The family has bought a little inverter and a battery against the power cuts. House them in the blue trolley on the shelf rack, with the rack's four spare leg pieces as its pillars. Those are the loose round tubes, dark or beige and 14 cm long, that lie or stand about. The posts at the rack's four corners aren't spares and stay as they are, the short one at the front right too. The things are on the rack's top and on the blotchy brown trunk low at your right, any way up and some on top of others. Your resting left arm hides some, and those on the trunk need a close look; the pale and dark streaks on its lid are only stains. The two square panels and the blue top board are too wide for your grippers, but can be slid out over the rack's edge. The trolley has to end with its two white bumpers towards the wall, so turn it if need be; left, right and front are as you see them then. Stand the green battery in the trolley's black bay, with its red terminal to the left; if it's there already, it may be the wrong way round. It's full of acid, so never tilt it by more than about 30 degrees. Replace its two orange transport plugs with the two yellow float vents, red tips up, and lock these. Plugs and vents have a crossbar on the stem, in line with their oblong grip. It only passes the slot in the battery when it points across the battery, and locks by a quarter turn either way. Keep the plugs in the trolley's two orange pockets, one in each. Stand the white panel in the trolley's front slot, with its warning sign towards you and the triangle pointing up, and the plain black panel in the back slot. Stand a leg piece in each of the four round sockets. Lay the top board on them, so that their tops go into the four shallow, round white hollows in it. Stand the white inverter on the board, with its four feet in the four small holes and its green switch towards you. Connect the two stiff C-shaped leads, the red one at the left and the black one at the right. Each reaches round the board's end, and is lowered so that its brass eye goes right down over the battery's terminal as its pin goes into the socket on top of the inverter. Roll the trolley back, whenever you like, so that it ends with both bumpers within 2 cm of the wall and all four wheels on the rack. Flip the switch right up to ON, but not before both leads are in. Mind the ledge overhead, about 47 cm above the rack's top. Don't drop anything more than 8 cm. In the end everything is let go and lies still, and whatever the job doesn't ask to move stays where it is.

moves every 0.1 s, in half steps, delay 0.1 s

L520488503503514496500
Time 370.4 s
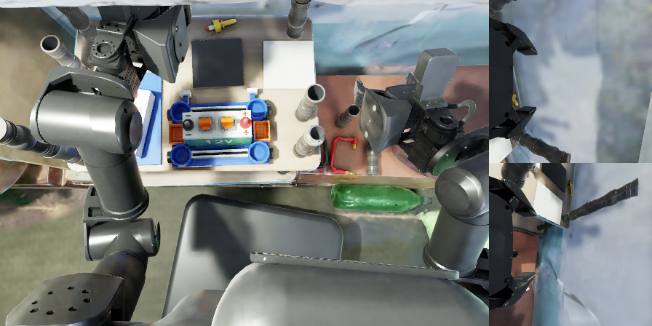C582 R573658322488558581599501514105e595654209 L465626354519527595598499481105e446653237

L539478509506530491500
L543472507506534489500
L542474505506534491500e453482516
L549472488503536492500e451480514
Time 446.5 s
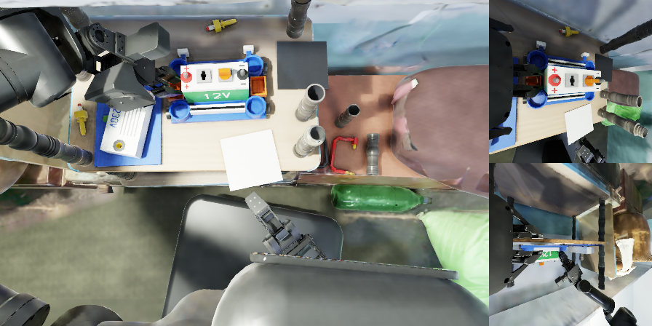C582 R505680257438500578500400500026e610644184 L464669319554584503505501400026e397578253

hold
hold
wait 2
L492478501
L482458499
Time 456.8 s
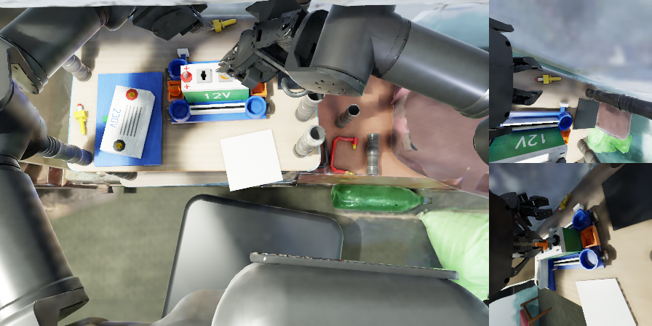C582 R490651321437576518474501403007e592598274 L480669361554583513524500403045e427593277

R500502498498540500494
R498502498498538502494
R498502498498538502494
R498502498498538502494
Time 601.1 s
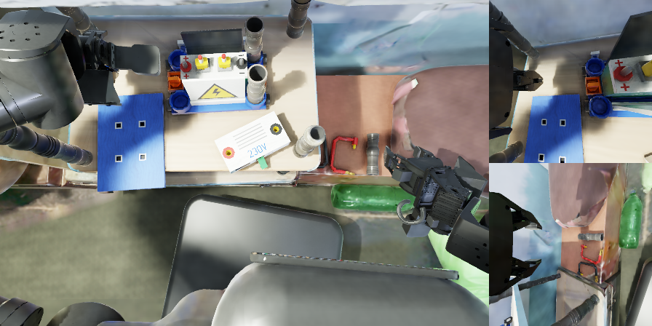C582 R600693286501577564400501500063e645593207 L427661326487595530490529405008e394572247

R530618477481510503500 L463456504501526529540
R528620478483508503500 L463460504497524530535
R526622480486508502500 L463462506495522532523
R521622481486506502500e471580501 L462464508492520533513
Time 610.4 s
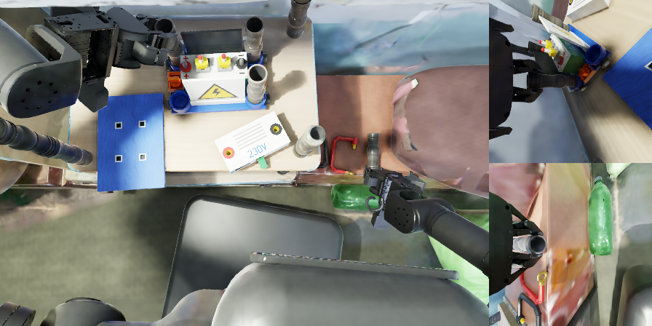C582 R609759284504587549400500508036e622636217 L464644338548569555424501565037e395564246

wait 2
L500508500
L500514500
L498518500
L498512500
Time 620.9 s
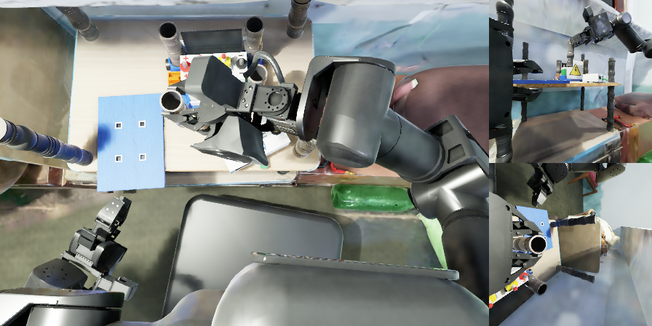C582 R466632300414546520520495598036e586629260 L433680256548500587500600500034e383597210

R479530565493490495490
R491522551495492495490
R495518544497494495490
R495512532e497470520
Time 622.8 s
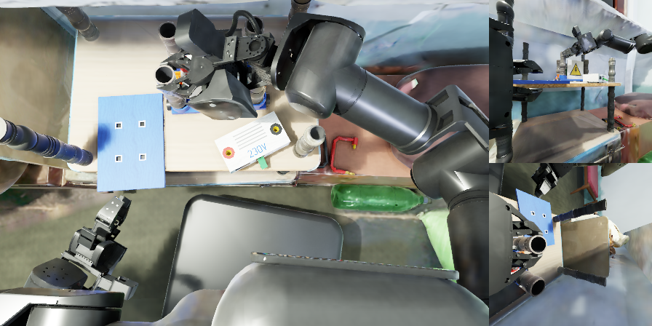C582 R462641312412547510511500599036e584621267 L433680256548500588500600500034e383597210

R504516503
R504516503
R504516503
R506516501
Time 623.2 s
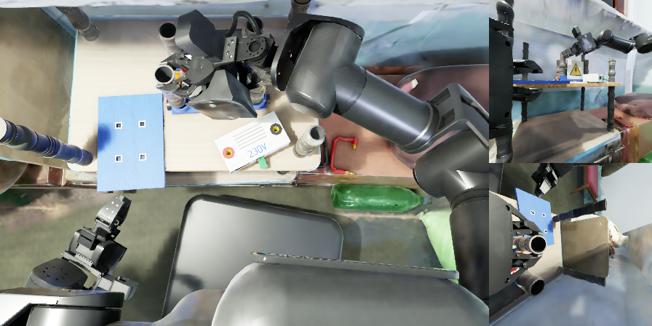C582 R462641312412547510511499599036e584620267 L433680256548500588500600500034e383597210

R506516501
R504516501
R504516501
R504514501
R504514501
R504514501
R504514501
R504514501
R504514501
R504514501
R504514501
R504510501
R504504501
R500506500
R496506499
R499506496
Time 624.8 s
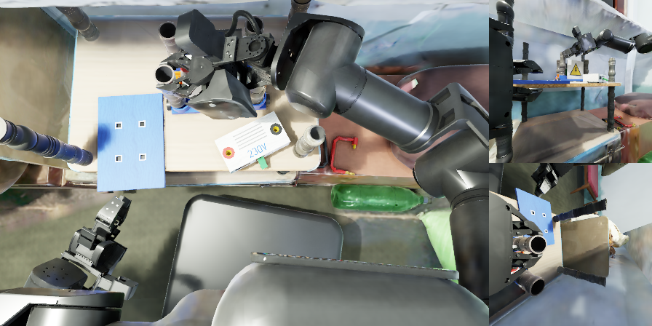C582 R462641312412547510511499599036e585620267 L433680256548500588500600500034e383597210

R505506493e510492504
R511506494e514490502
R514506498
R509506506
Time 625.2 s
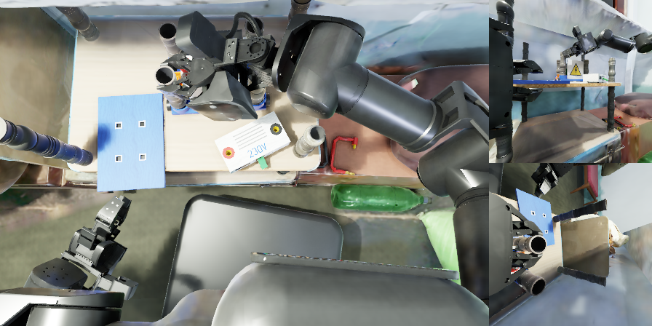C582 R463642312413547510511499599036e585619268 L433680256548500588500600500034e383597210

R504504511
R494496511
R488494510
R488494502
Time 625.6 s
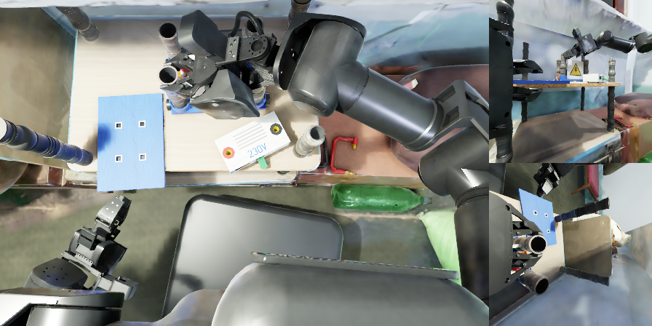C582 R463643313413548510511500599036e585618268 L433680256548500588500600500034e383597210

R489494494
R497492493e505488505
R503492494e512486504
R505498497
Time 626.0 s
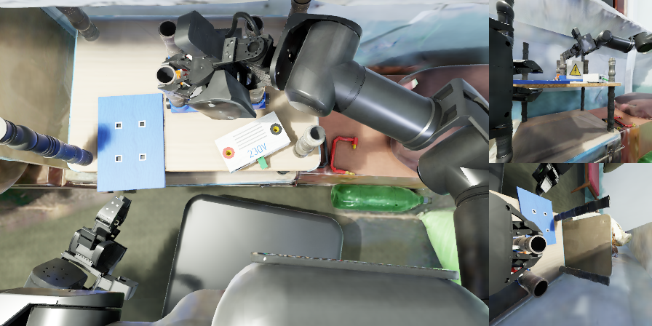C582 R463643313413548510512500599036e585618268 L433680256548500588500600500034e383597210

R500504498
R498504498
hold
hold
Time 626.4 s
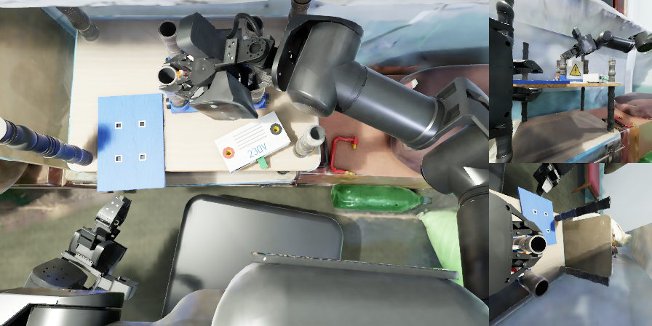C582 R463644312413548510512499599036e586617268 L433680256548500588500600500034e383597210

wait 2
R500504498
R500510500
R500514500
R500512500
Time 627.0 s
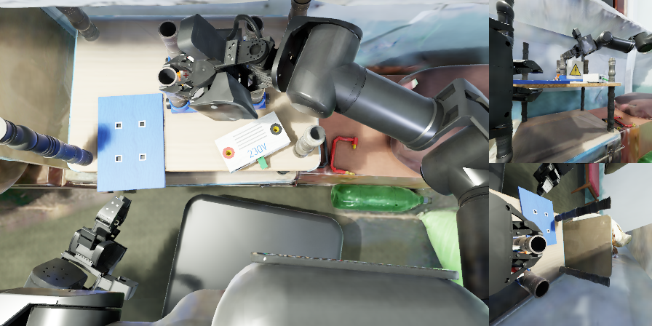C582 R463645312413548510511499599036e586618268 L433680256548500588500600500034e383597210

R500504500
R500502500
R500500500
hold
R500500500500500500525
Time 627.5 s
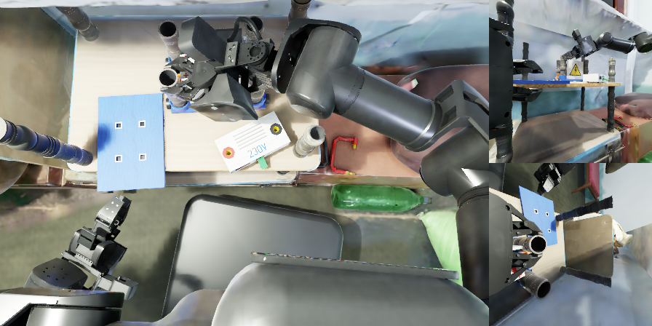C582 R463646312413548510511500599036e586618268 L433680256548500588500600500034e383597210

R500500500500500500525
R500500500500500500519
R500500500500500500505
hold
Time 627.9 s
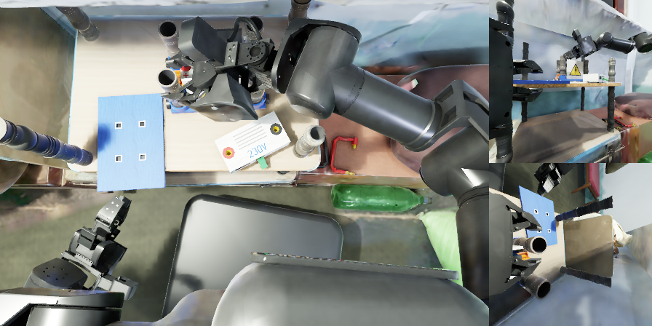C582 R463646312413548510511500599059e586618268 L433680256548500588500600500034e383597210

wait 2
R514482498
R529466497
R536450500
R538448500
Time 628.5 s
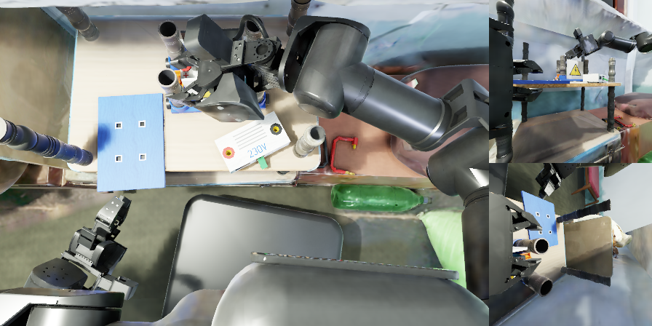C582 R467642311413548509511501599059e589617268 L433680256548500588500600500034e383597210

R522466500
R508484503
R500494500
R500496500
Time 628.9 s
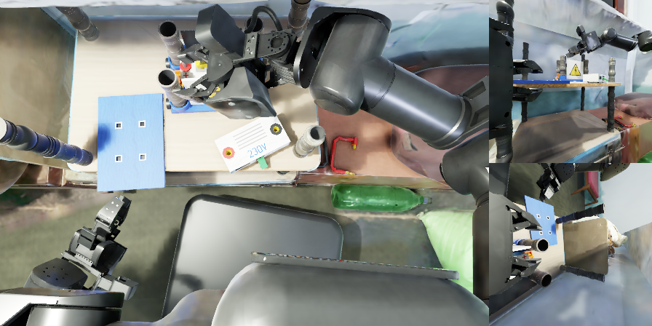C582 R470638311413548510511500599059e594615267 L433680256548500588500600500034e383597210

R500496502
R500496502
R500496502
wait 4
R546488502500502498500 L510504516
R593476503501504496500 L517508533
R620476510501506494500 L522504538
R618482508501506496500 L521500534
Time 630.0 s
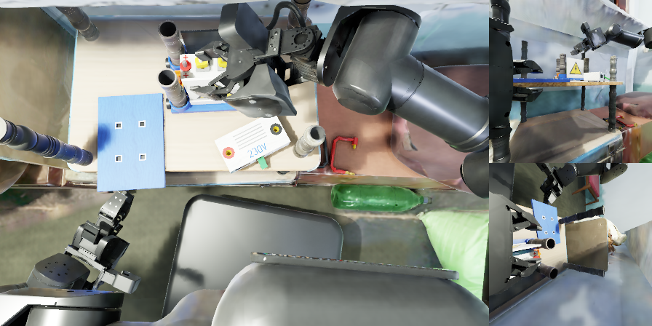C582 R485634312414550512513500599059e604612264 L435681261548501588499600500034e383598210

R619492506499506496500 L519500530
R619498506499506496500 L520500528
R619502504499506496500e573492439 L513500516
R619502504499506496500e567492436 L507498505
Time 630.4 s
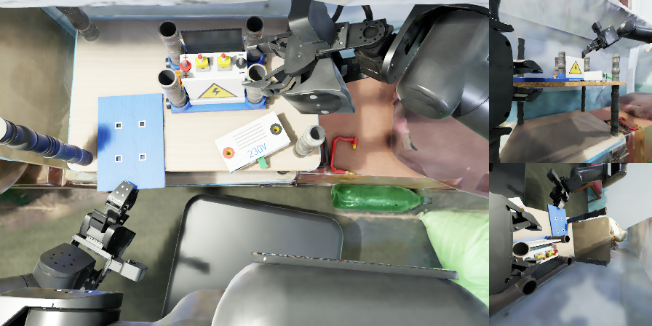C582 R508633313416552514517500599059e620607254 L438681266548500588499600500034e384600210

R619504504499508496500
R619504506499508496500
R621506506499506496500
R621508506499506494500
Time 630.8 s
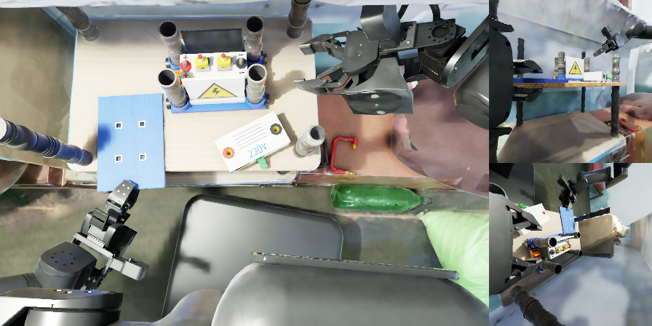C582 R531633313418554517520500598059e632603242 L438681266548500588499600500034e384600210

R600510507499508494500
R576510505499506496500
R555508501
R546508504498504498500
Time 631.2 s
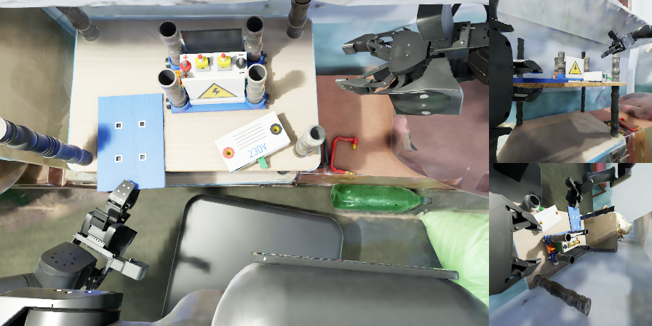C582 R548634314420557519523500597059e638599233 L438681266548500588499600500034e384600210

R534508504
R526506502
R516504501 L500500500500500498465
R508504501 L500500500500500498465
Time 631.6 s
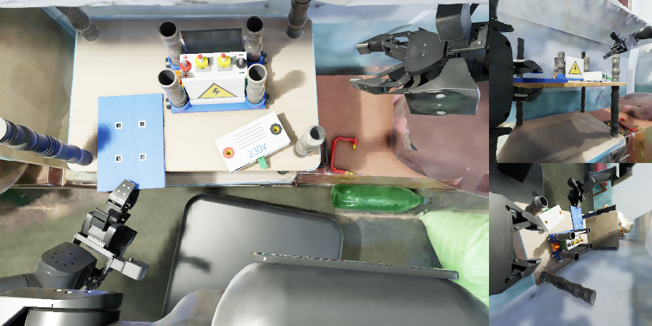C582 R552634315421557520525500597059e639598231 L438681266548500588500600500024e384600210

R502504500 L498500500500500500477
L498502502498500500491
L498502502498500500491
L498502500500500500491
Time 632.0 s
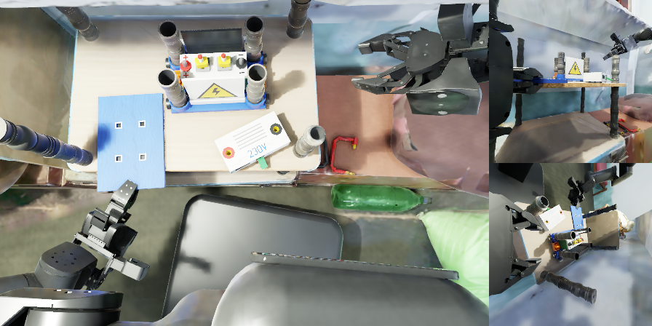C582 R553635315421557520525500597059e639598231 L439680266548499587501600500010e384600210

hold
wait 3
L502490498
L505480497500498500491
L518476491500488500491
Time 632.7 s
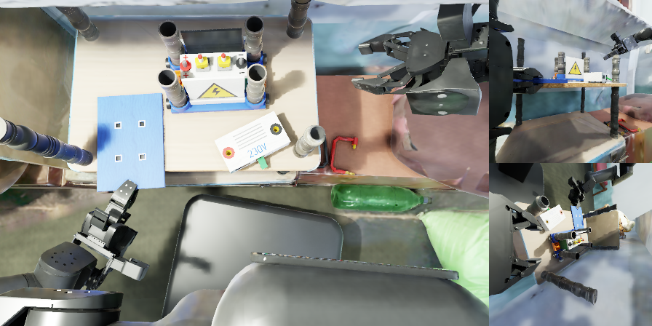C582 R553635315421557520525500597059e639598231 L438680266547500588500600500010e384600210

L533478487502480498491
L548484482501476496491
L552488482501472496491
L554490483503470496491
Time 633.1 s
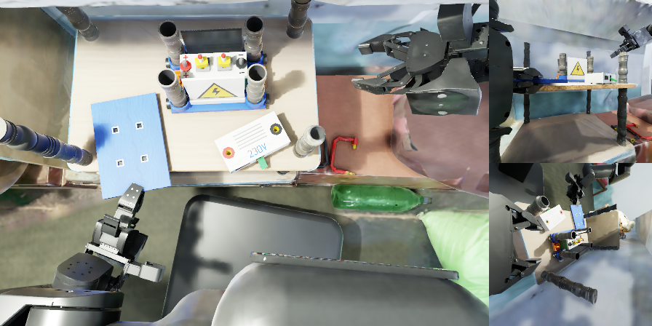C582 R553635315421557520525500597059e639598231 L444678263531501595498600499010e386606207

L553490485503470496491
L547492488503472496491
L544492489503472496491
L538494492502474498491
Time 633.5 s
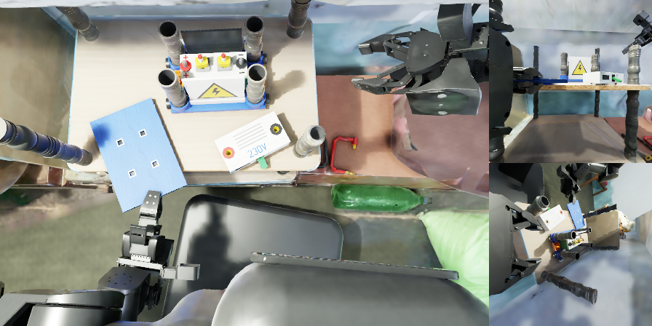C582 R553635315421557520525500597059e639598231 L454678260510501599499600499010e393621200

L533496495502478498491e550560445
L525500498504482499491e545544447
L515506496504484499491
L508506499502492500491
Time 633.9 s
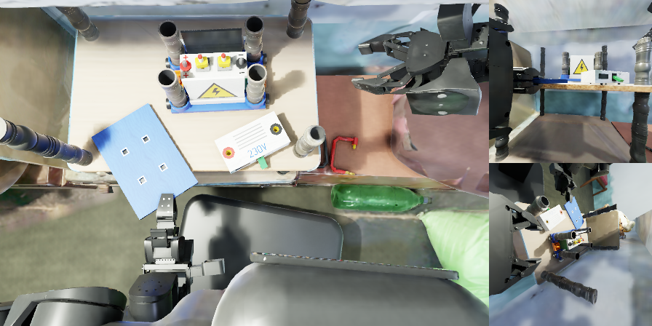C582 R553635315421557520525500597059e639598231 L459680259497501600500600499010e401631192

L504506501
L500504500e507502485
Le505500485
hold
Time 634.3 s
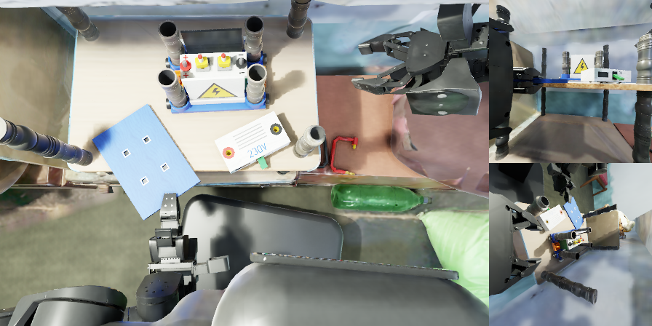C582 R553635315421557520525500597059e639598231 L460680259496500600500600500010e404633190

hold
hold
L500500500500500500525
L500500500500500500525
L500498500500500500520
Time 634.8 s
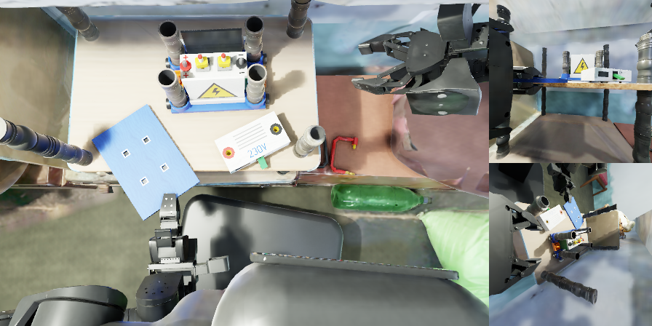C582 R553635315421557520525500597059e639598231 L460681259496500600500600500027e404633189

L500496500502500500506
hold
hold
hold
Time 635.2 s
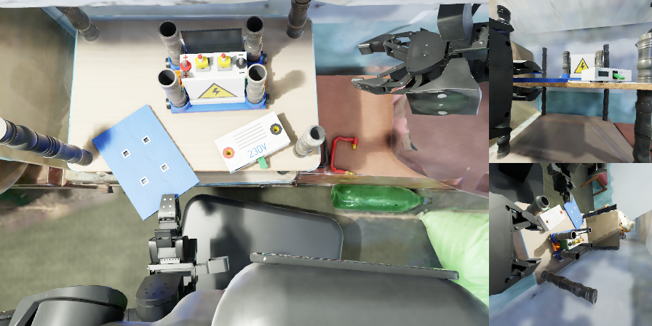C582 R553635315421557520525500597059e639598231 L460681259496500600500600500032e404633188

L502498478
L503498456
L502504450
L501504458e509488457
L501502470e509488459
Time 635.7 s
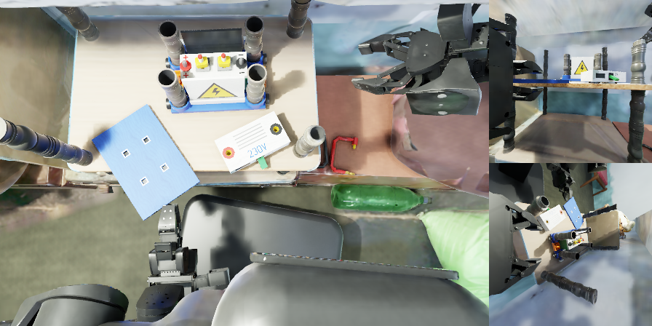C582 R553635315421557520525500597059e639598231 L460680251496499600500600501032e405632184

L498504475
L498502488
hold
hold
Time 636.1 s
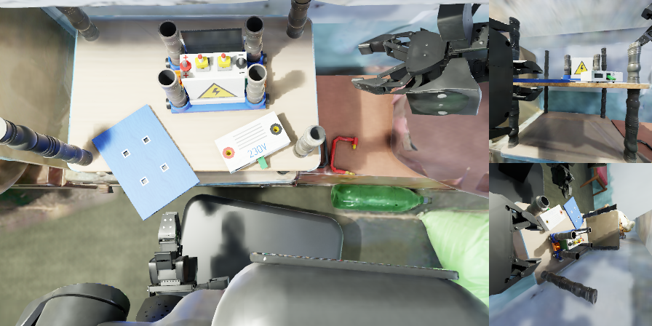C582 R553635315421557520525500597059e639598231 L460681248496500600500600500032e405630180

hold
L479532470488500496500
L456562438479500492500
L447582420471502489500
L452582421472502487500
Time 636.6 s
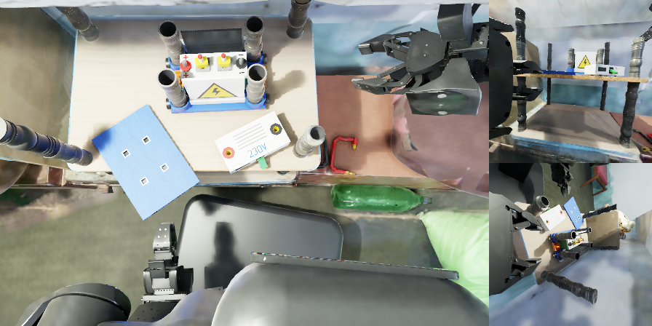C582 R553635315421557520525500597059e639598231 L454691238496513599507599488032e403625178

L462584423468500483500e490466474
L471588422465498478500e496472473
L481590420462494473500
L493594424461492469500
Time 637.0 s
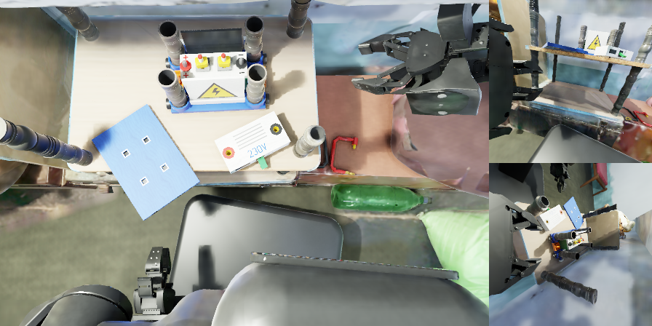C582 R553635315421557520525500597059e639598231 L449709222499537593524590465032e401620175

L508590430461490465500
L517586434462490463500
L528578444464488461500
L531574448464486461500
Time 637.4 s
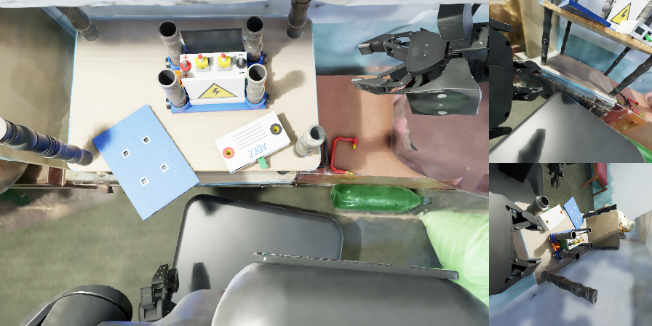C582 R553635315421557520525500597059e639598231 L452726208506561579550567445032e401621174

L534566457464484461500
L533558463466484460500
L529546470470480459500
L525540474470478461500
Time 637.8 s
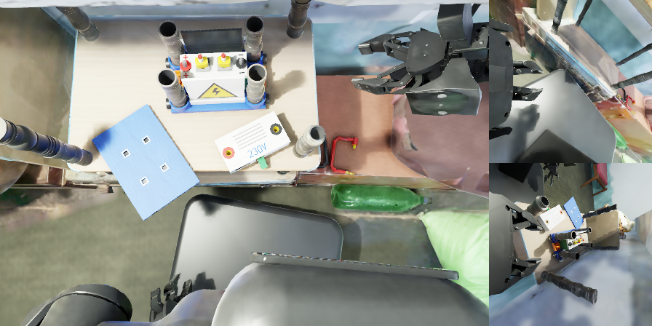C582 R553635315421557520525500597059e639598231 L460738200517575563573533440032e403624174

L521526483472476459500
L517516495476474460500
L510504502478472460500
L507494505478470460500
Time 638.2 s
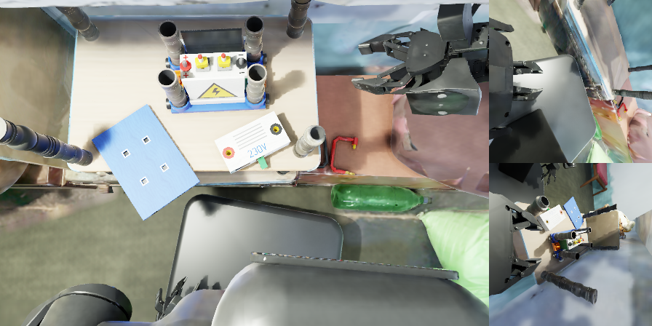C582 R553635315421557520525500597059e639598231 L465742197531579553588497453032e404624174

L500480512480468462500
L495470517480466462500
L491454531483466459500
L487444538485466459500
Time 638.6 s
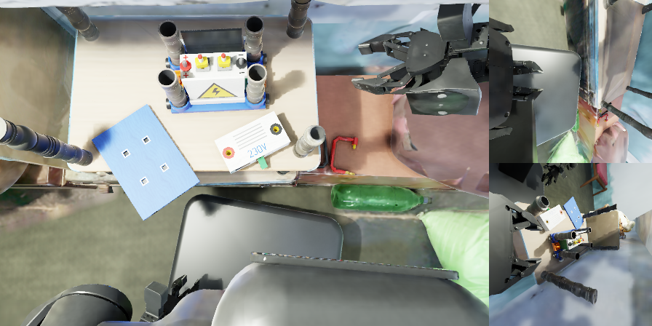C582 R553635315421557520525500597059e639598231 L464736201541576550591465478032e401621175

L475434553489470456500
L471426564492474452500
L457424574496480453500
L457422578500484451500
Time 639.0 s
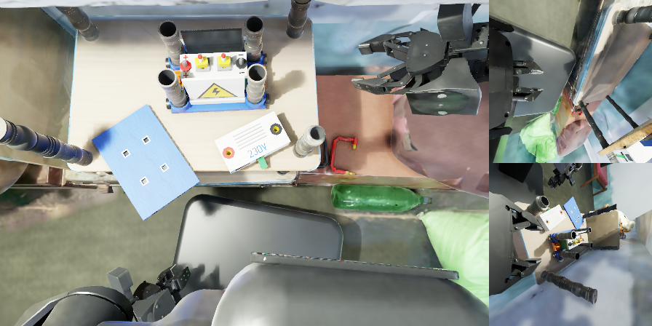C582 R553635315421557520525500597059e639598231 L458722213555563554576435499032e393612183

L450424581501486456500
L448426580501490458500
L450426581503492458500
L448428580505492460500
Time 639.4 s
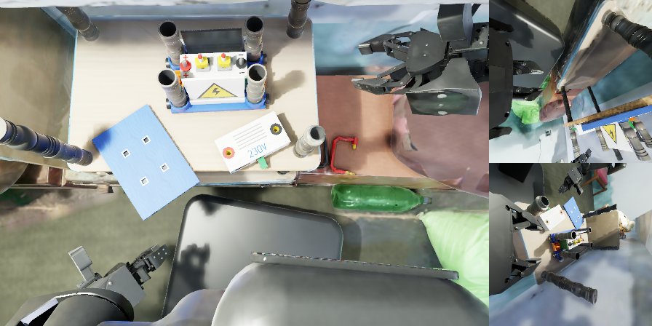C582 R553635315421557520525500597059e639598231 L447706230567542561551414504032e386603196

L448430580505494460500
L446430580505494460500
L441432583506494463500
L441434583506496464500
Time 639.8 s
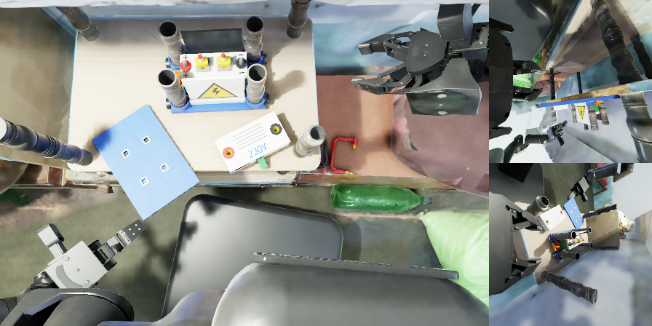C582 R553635315421557520525500597059e639598231 L436692245573519566523403503032e383597207

L452448569505498472500
L462460555504498478500
L473470538503498484500
L476474534504500488500
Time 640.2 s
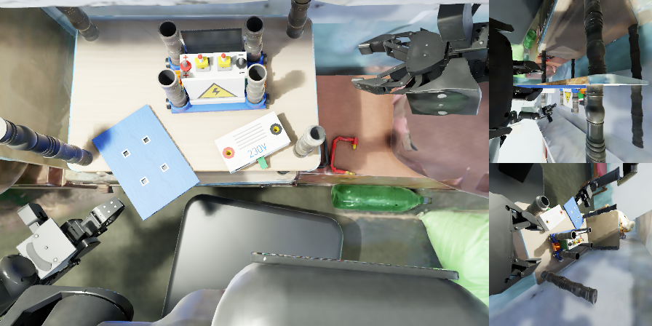C582 R553635315421557520525500597059e639598231 L429683256574505567505400501032e383595212

L484480526504500490500
L486486520501498492500
L494492509
L497496506
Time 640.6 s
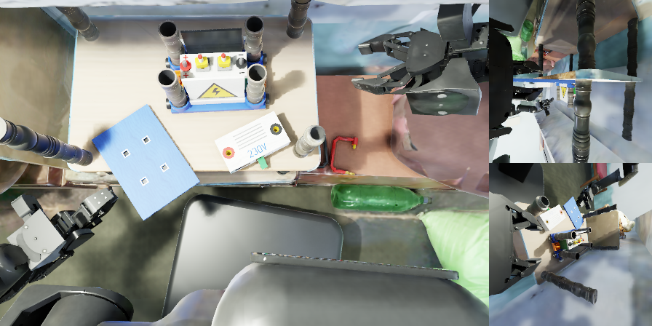C582 R553635315421557520525500597059e639598231 L426680260574500568500400501032e383595212

hold
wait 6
L515500509
L528500517
L526498516
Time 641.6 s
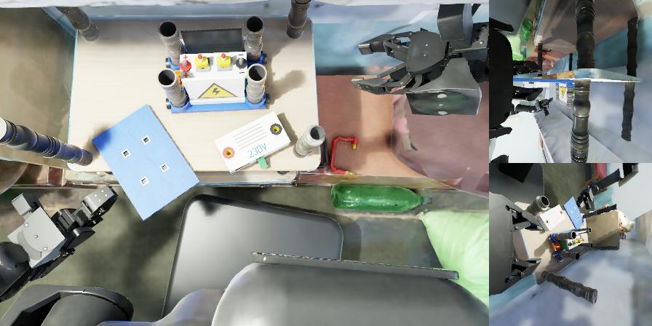C582 R553635315421557520525500597059e639598231 L428680262574500568500400501032e383595212

L520498512
L518500511
L518500511
L513500508
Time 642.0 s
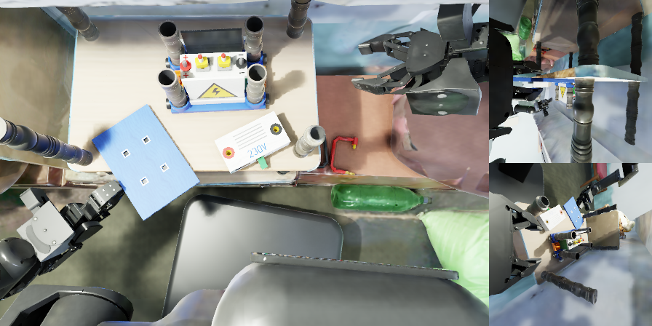C582 R553635315421557520525500597059e639598231 L432680264574500568500400500032e383595212

L511500506
L513500508
L515500509
L515500509
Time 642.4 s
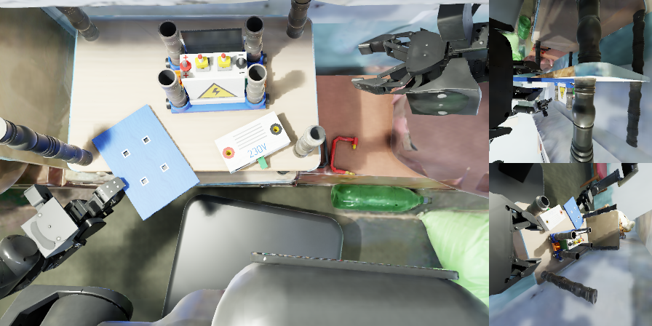C582 R553635315421557520525500597059e639598231 L434680266574500568500400500033e383596212

L509500506
L506500501
hold
L502502498500500500467
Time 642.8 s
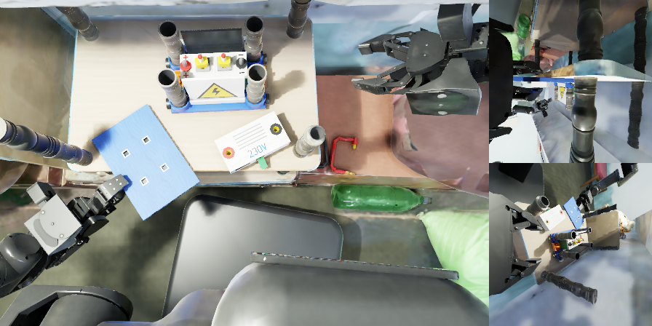C582 R553635315421557520525500597059e639598231 L435680267574500568500400500032e383596211

L502502498500500502467
L502502498500500502478
L502500498500502500491
L500500500500500500491
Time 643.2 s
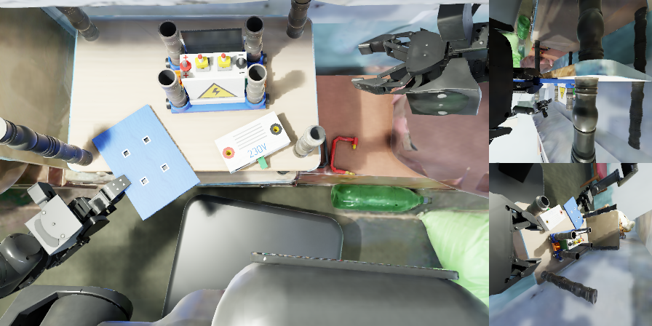C582 R553635315421557520525500597059e639598231 L435680267574500567500400500010e383596211

L500500500500500500491
hold
hold
hold
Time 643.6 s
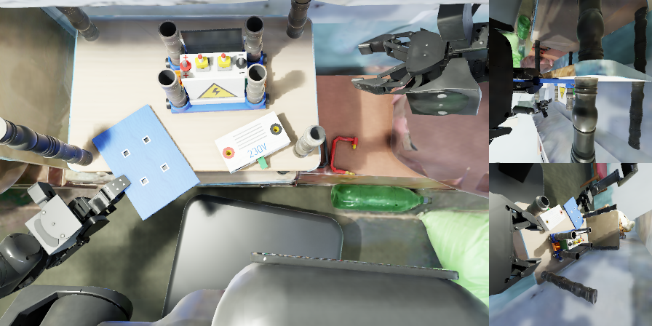C582 R553635315421557520525500597059e639598231 L435680267574500567500400500010e383594214

hold
L500470500
L502442500502498498491
L510412504511492498491
L516396501513486496491
L521386508515482494491
